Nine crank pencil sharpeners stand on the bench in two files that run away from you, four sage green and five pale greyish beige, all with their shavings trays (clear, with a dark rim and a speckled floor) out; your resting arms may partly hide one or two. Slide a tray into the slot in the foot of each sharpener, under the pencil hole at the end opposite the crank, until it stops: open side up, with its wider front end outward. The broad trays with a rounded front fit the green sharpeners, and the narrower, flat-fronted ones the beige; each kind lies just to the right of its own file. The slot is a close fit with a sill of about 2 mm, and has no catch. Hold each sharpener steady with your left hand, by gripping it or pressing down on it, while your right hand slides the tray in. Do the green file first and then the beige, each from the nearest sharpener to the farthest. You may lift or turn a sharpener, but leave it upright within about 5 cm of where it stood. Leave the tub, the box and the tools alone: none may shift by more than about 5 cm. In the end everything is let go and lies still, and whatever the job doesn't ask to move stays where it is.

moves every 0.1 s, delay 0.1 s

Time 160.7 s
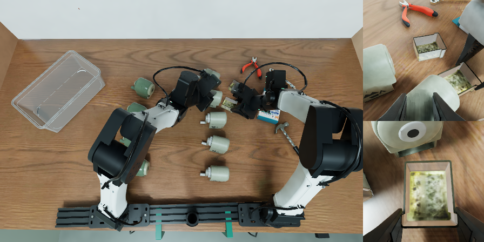C570 R551694334445578528549503587047 L529678343570552549558498419025

R494508490496501501490 L487548482488500509500
R495506492497500501490 L487547482489500508500
R495505494 L487547482489500508500
R496503497498500501490 L487547482489499508500
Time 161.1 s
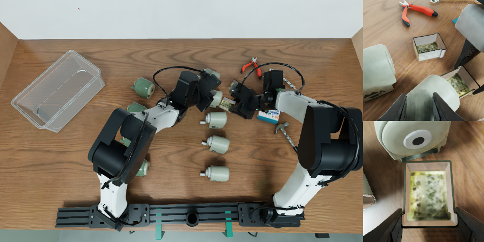C570 R550694334444578528549503587047 L529678343570552549558498419025

R496502499499501500490 L487548482489499508500
R496501501 L487548482488499509500
R496498502500500501490 L487548481488500509500
R496496502501500502490 L487547482489500508500
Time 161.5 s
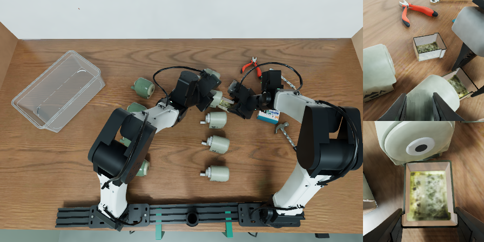C570 R548694334444578528549504587047 L529678343570552549558498419025

R496494503502500502490 L487547482489500508500
R495492502502499503490 L487547482489499508500
R494491502502499504490 L487548482488499508500
R493490502502499504490 L487548482488499509500
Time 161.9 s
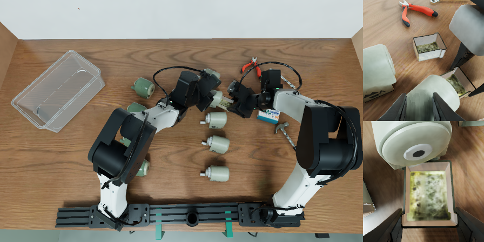C570 R548694335444578529549503587047 L529678343570552549558498419025

R492490502502499504490 L487548482489500509500
R490491502502499504490 L487547482489500508500
R488491503502498504490 L487547482489499508500
R489493499501497504490 L487547482489499508500
R490494496500497504490 L487548482488499509500
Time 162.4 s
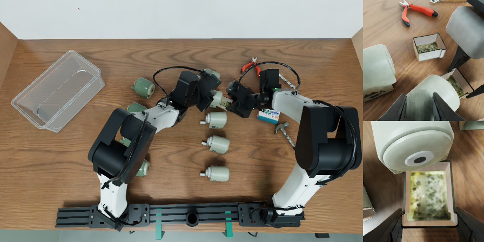C570 R546694336444578529549502587047 L529678343570552549558498419025

R492495494499496504490 L487548481488500509500
R492497492499495504490 L487547482489500508500
R492497492499495504490 L487547482489500508500
R492499492499495503490 L487547482489499508500
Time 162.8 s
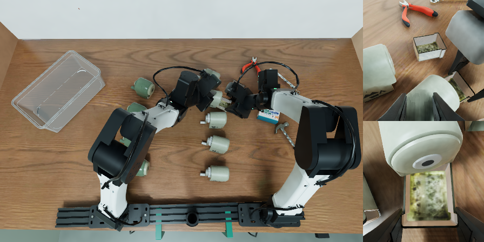C570 R546694335443578528548503588047 L529678343570552549558498419025

R492500490498494503490 L487548482489499508500
R492500491498494503490 L487548481488500509500
R492500492499494503490 L487548481488500509500
R492501491499494503490 L487547482489500508500
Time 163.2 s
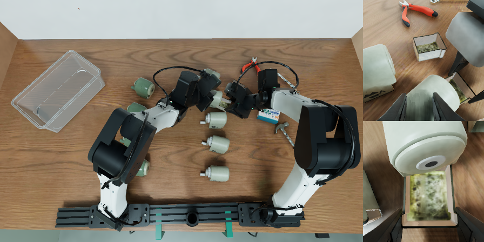C570 R545694335443578527546503589047 L529678343570552549558498419025

R491501491499492503490 L487547482489499508500
R491501492499491503490 L487547482489499508500
R490501493500489503490 L487548482488499509500
R490500494501487503490 L487548482488500509500
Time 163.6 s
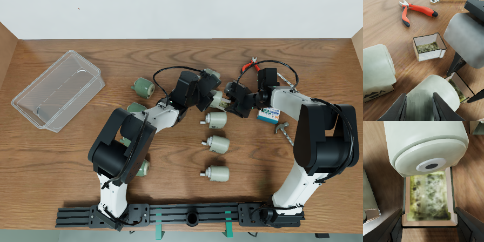C570 R545694335442578525542502591047 L529678343570552549558498419025

R492500495501487503490 L487547482489500508500
R495500497501488503490 L487547482489500508500
R497500497501489503490 L487547482489499508500
R499500497501490504490 L487547482489499508500
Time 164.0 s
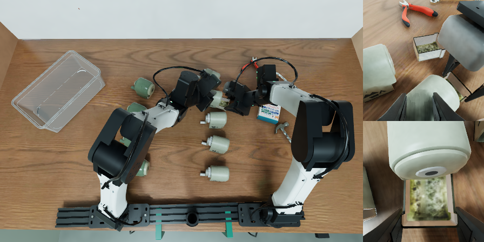C570 R544694336440578520533501594047 L529678343570552549558498419025

R497500498501491504490 L487548481488500509500
R494499498500491504490 L487548482489500509500
R492499498500491503490 L487547482489500508500
R495499498500493503490 L487547482489499508500
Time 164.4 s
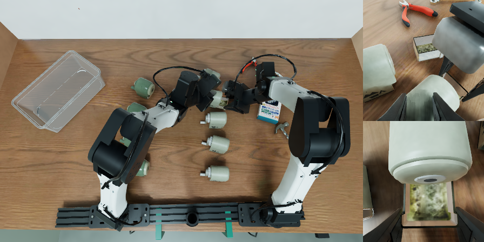C570 R543694337439577516527501596047 L529678343570552549558498419025

R493499499500495503490 L487547482489499508500
R492499500499497503490 L487548482488499509500
R491499500499498502514 L487548482489500509500
R491499499499498502510 L487547482489500508500
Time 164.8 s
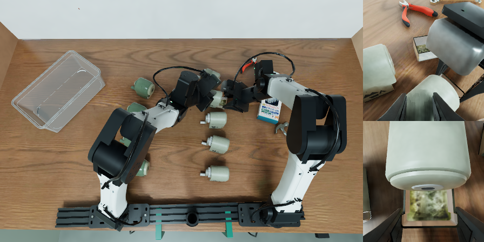C570 R542694338437577514523502597050 L529678343570552549558498419025

R497498497499499502506 L487547482489499508500
R502498495500500502500 L487548482489499508500
R506497494 L487548481488500509500
R508496493500501502500 L487548482488500509500
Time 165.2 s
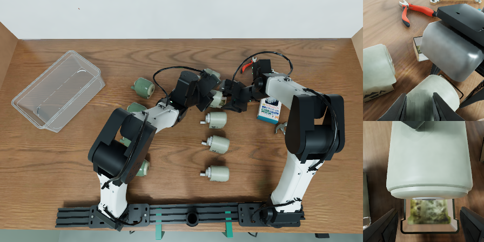C570 R541694339437577514522501597056 L529678343570552549558498419025

R509495492501501503500 L487547482489500508500
R511495491501501503500 L488547482489499508500
R512492491502501503500 L487547482489499508500
R510490492503500502500 L487548482489499509500
R509489492503500502500 L487548481489500509500
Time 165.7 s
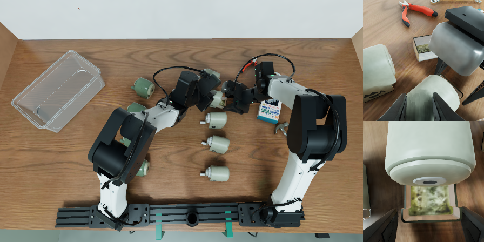C570 R544695337437576514524502597056 L529678343570552549558498419025

R510489493504500502500 L487548482489500509500
R511490493504500503500 L487548482489499508500
R512491493503500503500 L487547482489499508500
R511491493503500503500 L487548482488499509500
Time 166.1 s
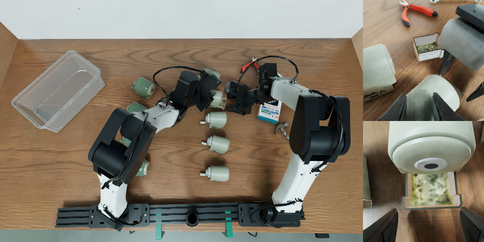C570 R546695337437576516525501597056 L529678343570552549558498419025

R507491494502500502476 L487548482489500509500
R504492494501500502476 L487547482489500508500
R500493496501500502489 L487547482489500508500
R498494497 L487547482489499508500
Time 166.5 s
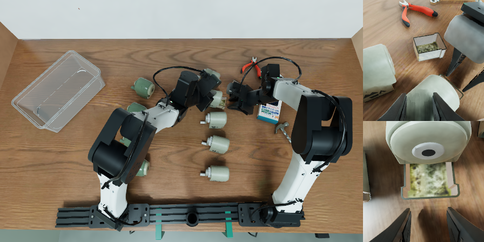C570 R547695337437576516525501597033 L529678343570552549558498419025

R496495498 L487548482489499508500
R495496498500500501500 L487548482488499509500
R493498498 L487548481488500509500
R491499499 L487547482489500508500
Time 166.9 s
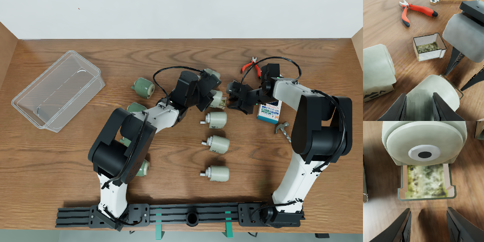C570 R546695337436575517525500597033 L529678343570552549558498419025

R491500500498501501500 L487547482489500508500
R493501500 L487547482489499508500
R493501501 L487548482489499508500
R492502502 L487548481488499509500
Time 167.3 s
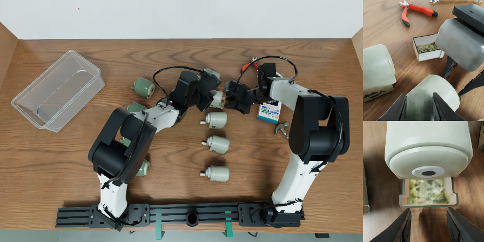C570 R544695338436575517525500597033 L529678343570552549558498419025

R491502501 L487548482488500509500
R492502501 L487548482489500509500
R492501501 L487547482489500508500
R493501501 L487547482489499508500
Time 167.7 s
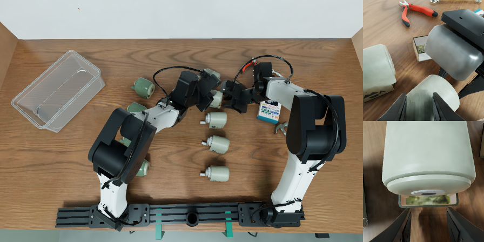C570 R541695339436575516525501597033 L529678343570552549558498419025

R493501501 L487547482489499508500
R492501500499500500500 L487548481488499509500
R494501500 L487548481489500509500
R492500500500499501500 L487547482489500508500
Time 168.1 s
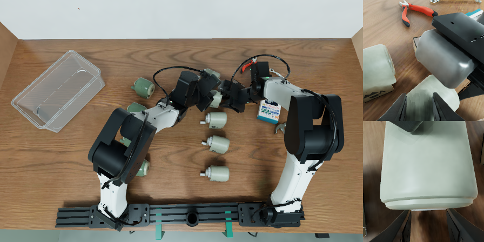C570 R539695339437575516526501597033 L529678343570552549558498419025

R490499500 L487547482489500508500
R488498500500498503500 L487548482489499508500
R486497499500498504500 L487548482488499508500
R485497500500498504500 L487548481488499509500
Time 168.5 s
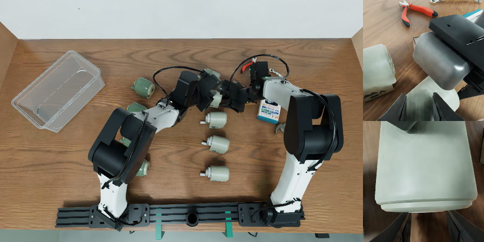C570 R539696339438576517526500596033 L529678343570552549558498419025

R486497499500498503500 L487548481488500509500
R487497498500497503500 L487547482489500508500
R487497498500497503500 L487547482489500508500
R490498498500497503500 L487547482489500508500
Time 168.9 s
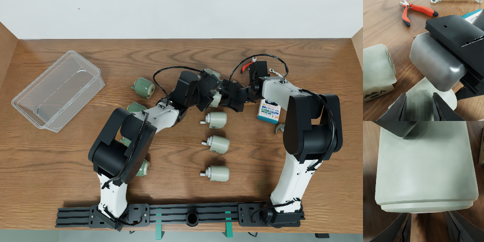C570 R539696340438577517527500596033 L529678343570552549558498419025

R493498497499498503500 L487547481489500508500
R500500500500500500500 L487547481489500508500
L487548481488500509500
L487548481488500508500
L488547482489500508500
R507487500502500501500 L488547481489500508500
R514474500504501502500 L487547481489500509500
R521469492500506501540 L497500494499501501500
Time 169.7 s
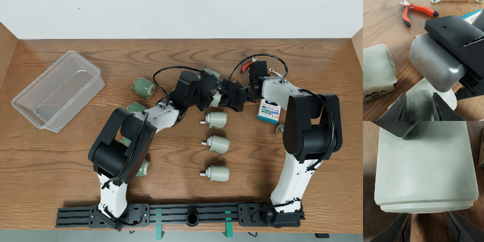C570 R539696340438577517527500596033 L529678343570552549558499419025

R527464486497511500540 L508452508510503493500
R532450495499517500520 L506451505508503495500
R534442504500522499500 L504450503507503496500
R539461521498524499500 L498444498506507498500
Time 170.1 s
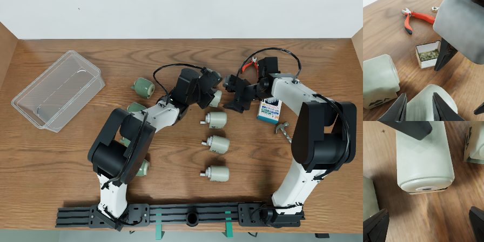C570 R544685339439576522535501594073 L530674345570550551558500419025

R543481533495526498500 L494438497507511499500
R545503545496526498500 L493439508507516500500
R543523548496525498500 L490444521507518500500
R533545528494519498500 L484461539508518499500
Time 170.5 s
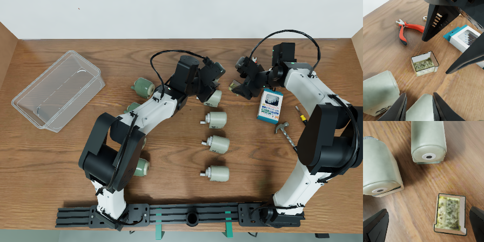C570 R553677352445575536555500584073 L530661346574552544551500414025

R524555508492515498500 L482483549508518498500
R515541494493509498500 L483518542503516499500
R510529486493505498500 L485536532501514500500
R512503484496502499500 L495542511497511500500
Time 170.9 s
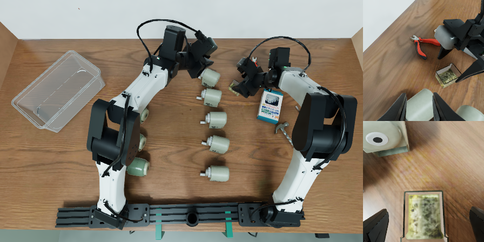C570 R557689357450577539564502577073 L524659364579550536540503408025

R516485484500502500500 L502543497494507501500
R514484486 L502526493496505500500
R513483490 L500511494498504500500
R511486493 L498503495499503499500
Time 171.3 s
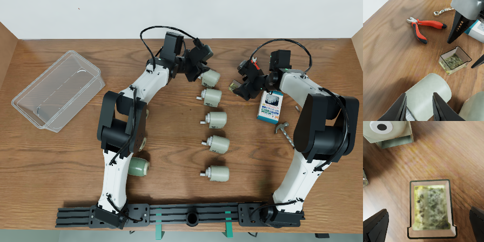C570 R558689355450577539565503576073 L524669365579553531537499407025

R510491492 L498501496500503499500
R510492492 L498501496500503499500
R510492492 L498501496500503499500
R508492494 L499502495
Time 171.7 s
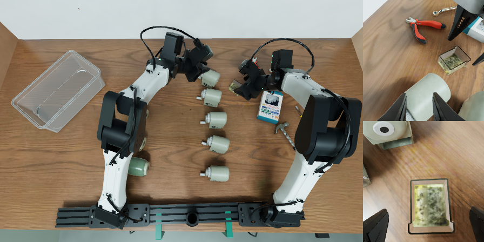C570 R559687354450577540565503576073 L525669364580552530535499406025

R505495497 L499502496
R501499498 L499503497
R500502498 L499503498
R500502498 L498503498
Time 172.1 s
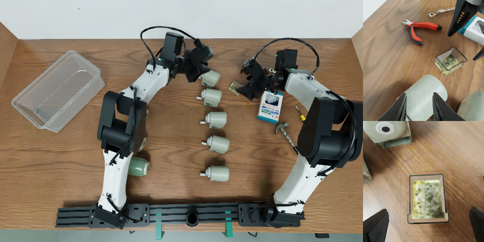C570 R560686354451577541565502576073 L525669364581551528533499406025

L498502499
hold
hold
hold
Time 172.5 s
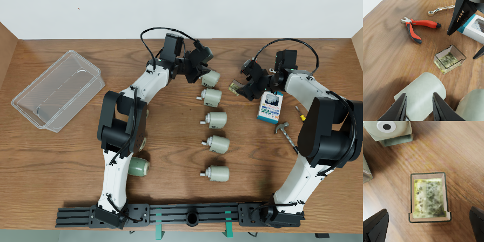C570 R560686353451577540565502576073 L525670363581552528533499406025

R501515500498499500500 L504500503
R501529500497499500500 L509502505499499500500
R501537499496498500500 L513509508
R501545497495498500500 L516515511
R500542496495499500500 L514518508
R500535496497500500500 L512515506
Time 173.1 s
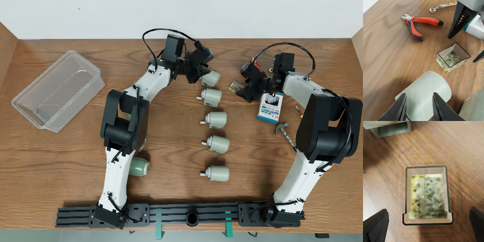C570 R561692353450578539564503577073 L526674365581552527533497406025

R500524498498500500482 L509506505
R500518497497500500482 L507502504
R500511499498500500472 L506501504
R500506499499500500481 L506501503
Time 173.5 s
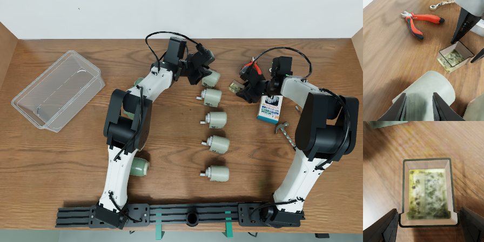C570 R561695353450578539564502577051 L527676365581552527533498406025

R500502500499500500490 L506502503
R500499500500500500491 L506501503
R496496499499502500491 L505501503
R493492497498503499490 L504499503
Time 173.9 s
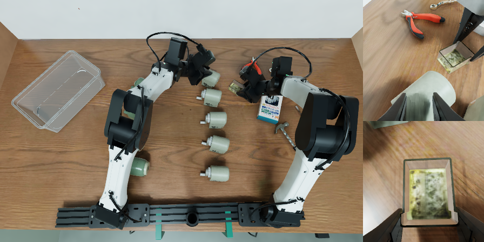C570 R561695353450577539564502577047 L528677365581552527534497406025

R489487493497506500490 L502498503
R486484491497509500490 L501500502
R480488487497510500490 L498513500499499502500
R477494486498509499490 L496526497496499504500
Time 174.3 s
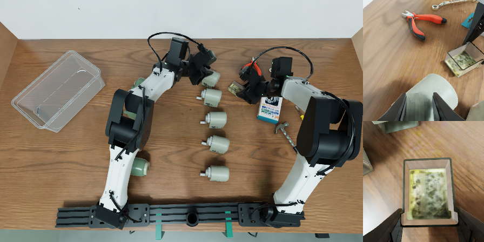C570 R558691350451578539567504574047 L528678366580552528535498406025

R479499491498506499490 L494534495494498505500
R483501498499503498490 L492543492492498507500
R490505509500503498490 L490550491490497508500
R494509516500503498490 L489557489489497509500
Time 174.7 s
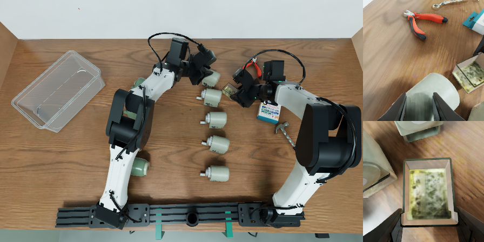C570 R552690346453578540569505572047 L529678366580552529535498406025

R496509514500503498490 L488556488489497509500
R497509513500502498490 L488556488489497509500
R497509510 L488556488489497509500
R497508510 L488556488489497509500
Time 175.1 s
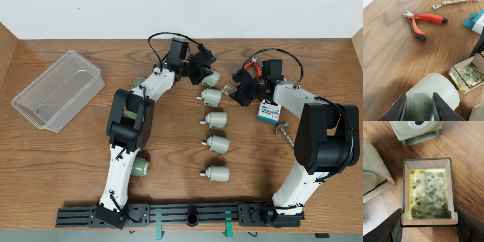C570 R552690347454579541570504571047 L529678366581552529535498406025

R497508510 L488556488489497509500
R497507510 L488556488489497509500
R497506507 L488556488489497509500
R499503504 L488556488489497509500
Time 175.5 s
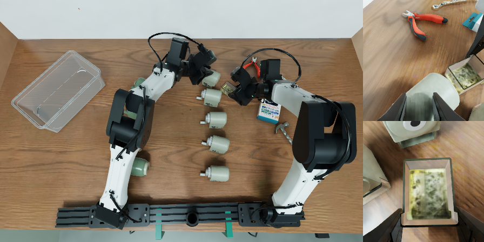C570 R551692349454579541570504571047 L529678366581552529535498406025

R500501503 L488556488489497509500
L488556488489497509500
L488556488489497509500
L488556488489497509500
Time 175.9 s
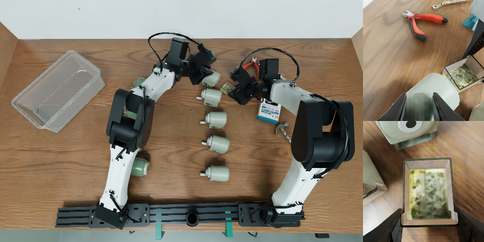C570 R551692350455579541571503570047 L529678366581552529535498406025

L488556488489497509500
L488556488489497509500
L488556488489497509500
R497501501 L488556488489497509500
R495503503 L488556488489497509500
R493504503500501501490 L488556488489497509500
R493505503 L488556488489497509500
R494505502 L488556488489497509500
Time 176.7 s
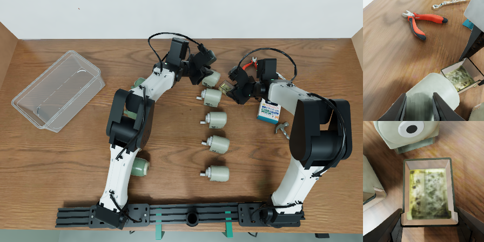C570 R549693351455579542571503570047 L529678366581552529535498406025

R494506502 L488556488489497509500
R496504501 L488556488489497509500
R496502502 L488556488489497509500
R495501503 L488556488489497509500
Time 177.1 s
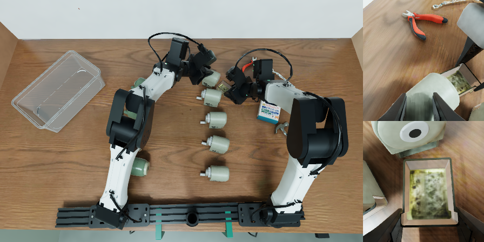C570 R547694352455579542571504570047 L529678366581552529535498406025

R493500504 L488556488489497509500
R494501503 L488556488489497509500
R496498502 L488556488489497509500
R498495503501500501490 L488556488489497509500
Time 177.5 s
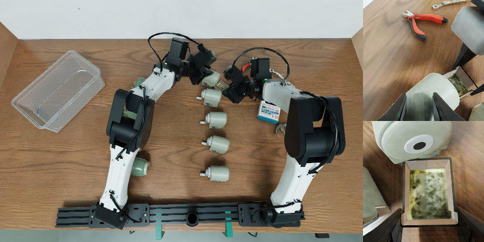C570 R545694353455579542571504570047 L529678366581552529535498406025

R498493503 L488556488489497509500
R497492504502499502490 L488556488489497509500
R496489505503499502490 L488556488489497509500
R495488505503499503490 L488556488489497509500
R494487506503499503490 L488556488489497509500
R493487506503499503490 L488556488489497509500
R491488507503499503490 L488556488489497509500
R489488508503498502490 L488556488489497509500
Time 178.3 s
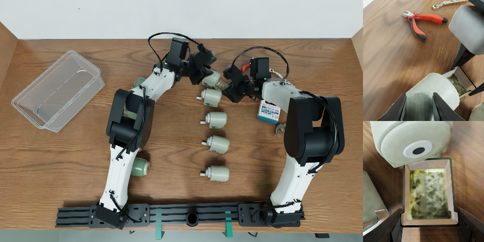C570 R545694354455579542572503570047 L529678366581552529535498406025

R489490505502497502490 L488556488489497509500
R490492501501496503490 L488556488489497509500
R491493497501496503490 L488556488489497509500
R491495495500495503490 L488556488489497509500
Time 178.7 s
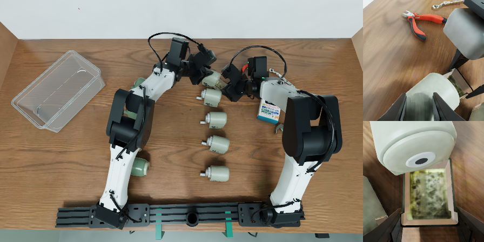C570 R543694355455579542571503570047 L529678366581552529535498406025

R490497493499494503490 L488556488489497509500
R490497493499494503490 L488556488489497509500
R490498493499493503490 L488556488489497509500
R490500492499493503490 L488556488489497509500
R490500491499493503490 L488556488489497509500
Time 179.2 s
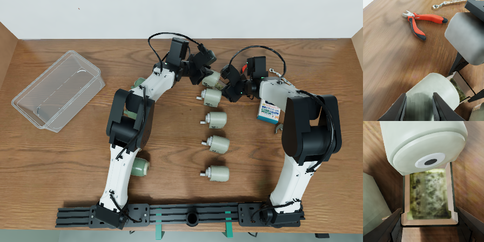C570 R542694354454579540569504572047 L529678366581552529535498406025

R490501491499492503490 L488556488489497509500
R489502490498492503490 L488556488489497509500
R492502491498491503490 L488556488489497509500
R494502492498491504490 L488556488489497509500
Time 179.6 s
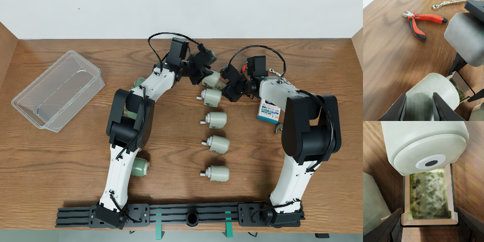C570 R542694354454579540568503573046 L529678366581552529535498406025

R495502492499491504490 L488556488489497509500
R495502493499489504490 L488556488489497509500
R495501495500488503490 L488556488489497509500
R495501497501486503490 L488556488489497509500
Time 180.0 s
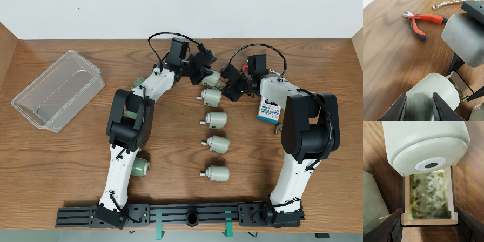C570 R542694355452579538565503576046 L529678366581552529535498406025

R496501498501484503490 L488556488489497509500
R497501498501486503490 L488556488489497509500
R498501499501488503490 L488556488488497509500
R499501500500491503490 L488556488489497509500
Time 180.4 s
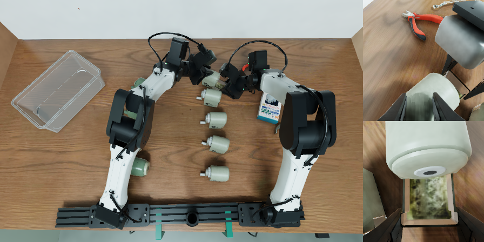C570 R542694356448579533555502583046 L529678366581552528534498406025

R499500500500492503490 L488555488489497509500
R496500499500494503490 L488555488489496509500
R494500498500495502490 L488555488489497509500
R493501498499496502490 L488556487489497509500
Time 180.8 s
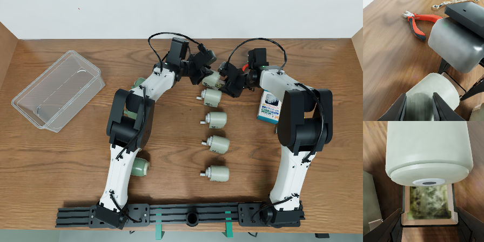C570 R541694358446578531551502586046 L529678366581552528534498406025

R494500499499497502490 L488556488489497509500
R492500499499497502514 L488556487489497509500
R492500499499497502510 L488556487489497509500
R496498497500498502506 L488556487489497509500
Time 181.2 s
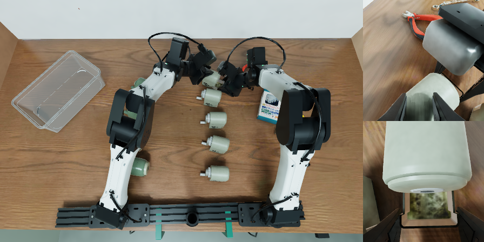C570 R540694359445578530550502587057 L529678366581552528534498406025

R500498494500499503500 L488556487489497509500
R503497492501499503500 L488556487489497509500
R505496490501499504500 L488556487489497509500
R507495488501499504500 L488556487489497509500
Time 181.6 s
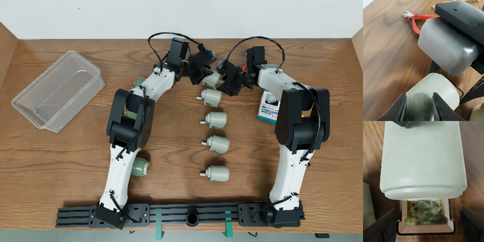C570 R539695359444577531550501587056 L529678366581552528534498406025

R508490489502499504500 L488556487489497509500
R511485491504499504500 L488556487489497509500
R511481492505499504500 L488556487489497509500
R508480493505499504500 L488556487489497509500
